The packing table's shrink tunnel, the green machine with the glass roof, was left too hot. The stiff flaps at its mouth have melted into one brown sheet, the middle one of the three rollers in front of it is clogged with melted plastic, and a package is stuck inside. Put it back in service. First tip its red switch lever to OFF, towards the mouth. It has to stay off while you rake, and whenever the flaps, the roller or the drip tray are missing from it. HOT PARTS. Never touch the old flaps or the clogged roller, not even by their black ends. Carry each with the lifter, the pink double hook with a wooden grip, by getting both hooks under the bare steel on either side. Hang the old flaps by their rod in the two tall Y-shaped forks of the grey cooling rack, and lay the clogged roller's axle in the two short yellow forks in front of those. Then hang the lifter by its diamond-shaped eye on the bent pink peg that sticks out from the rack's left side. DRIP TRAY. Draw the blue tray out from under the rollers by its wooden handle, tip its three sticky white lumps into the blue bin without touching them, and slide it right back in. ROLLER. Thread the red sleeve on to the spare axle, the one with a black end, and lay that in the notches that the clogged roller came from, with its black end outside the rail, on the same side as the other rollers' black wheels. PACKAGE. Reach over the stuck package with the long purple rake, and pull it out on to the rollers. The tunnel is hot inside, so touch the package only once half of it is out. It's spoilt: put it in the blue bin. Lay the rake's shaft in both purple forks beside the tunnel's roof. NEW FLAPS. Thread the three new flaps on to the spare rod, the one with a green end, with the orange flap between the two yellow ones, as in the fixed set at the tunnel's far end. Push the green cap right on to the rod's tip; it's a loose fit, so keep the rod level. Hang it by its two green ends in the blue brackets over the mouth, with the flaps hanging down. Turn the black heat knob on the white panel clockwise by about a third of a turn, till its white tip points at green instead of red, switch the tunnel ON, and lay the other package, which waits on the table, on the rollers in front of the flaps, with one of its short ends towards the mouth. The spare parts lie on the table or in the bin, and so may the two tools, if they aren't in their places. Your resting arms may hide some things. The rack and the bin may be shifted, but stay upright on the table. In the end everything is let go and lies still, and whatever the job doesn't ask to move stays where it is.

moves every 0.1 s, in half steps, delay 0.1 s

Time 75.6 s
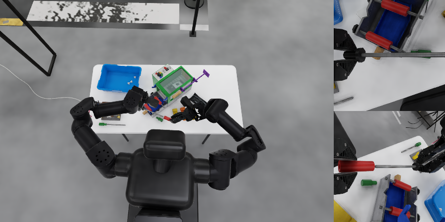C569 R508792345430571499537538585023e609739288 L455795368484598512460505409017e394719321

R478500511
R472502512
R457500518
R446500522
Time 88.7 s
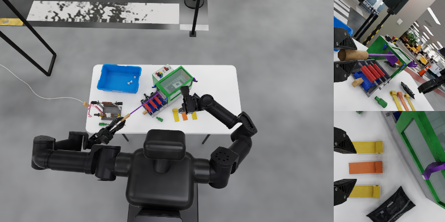C569 R535798362497598519598500519050e601733304 L429790345563519575545570445020e364705274

hold
hold
L504498501
L504498501
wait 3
L523500511
L543500525
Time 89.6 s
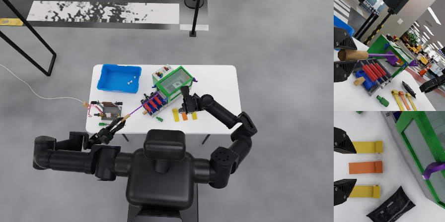C569 R535798362497598519598500519050e601733304 L430791346563520575544570444020e365707274

L564496546
L574496559
L581492565
L581490565
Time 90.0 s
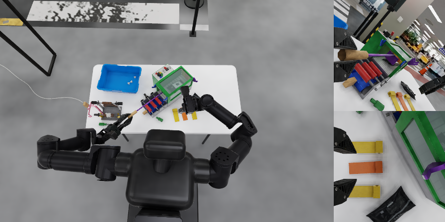C569 R535798362497598519598500519050e601733304 L444791356563520575544570444020e366713275

L581490567
L581490567
L579492566
L579490566
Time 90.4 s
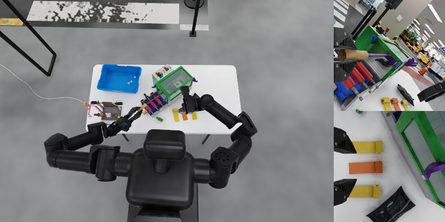C569 R535798362497598519598500519050e601733304 L460791368563520575544570444020e370724279

L579492566
L579490568
L570492561
L559492553e541554522
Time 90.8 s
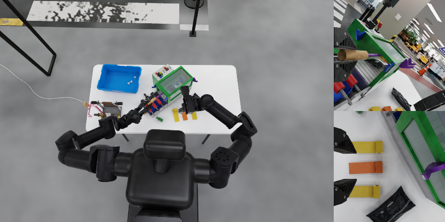C569 R535798362497598519598500519050e601733304 L476791381563519575545570444020e376736284

L530514531e531542509
L506532513
L493552503
L498550500
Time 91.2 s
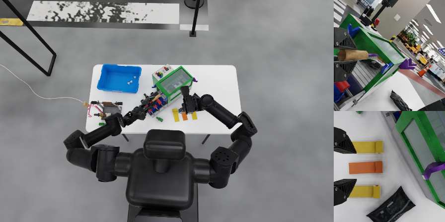C569 R535798362497598519598500519050e601733304 L480795385563519575545570445020e381743285

L486532488
L471514478
L464502472
L464502470
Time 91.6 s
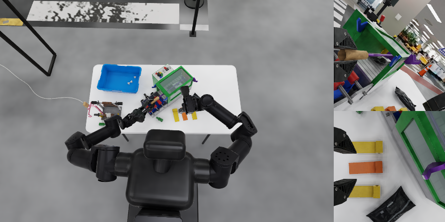C569 R535798362497598519598500519050e601733304 L476799381563519575545570445020e381742284

L453500463
L442502455
L437504450
L437504448
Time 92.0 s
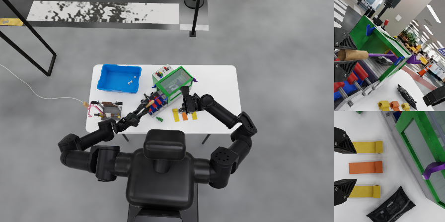C569 R535798362497598519598500519050e601733304 L465799373563518576545571445020e375735280

L437504448
L437506448
L437506448
L435508448
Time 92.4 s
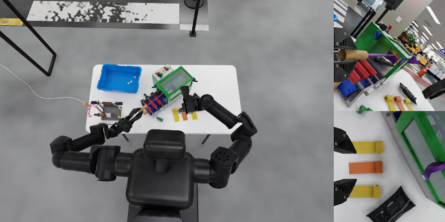C569 R535798362497598519598500519050e601733304 L453798363563518575545570445020e370727276

L433508448
L433508448
L433508448
L433508448
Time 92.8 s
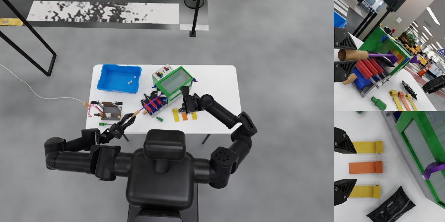C569 R535798362497598519598500519050e601733304 L441798353563518575546570445020e367720274

L446508458
L456508467
L467506475
L471506478
